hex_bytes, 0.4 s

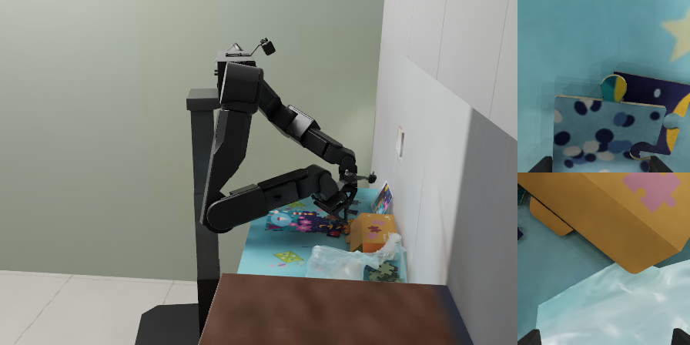R 249 670 1440, 43 87 25, 49 1 -87, 62. L 349 769 1796, 8 100 -1, -15 0 -99, 45. Base. Camera 811, 0 34 94, 100 0 0

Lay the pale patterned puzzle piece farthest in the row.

80080080080080080061D8C35C179A7C098D90397A800800800
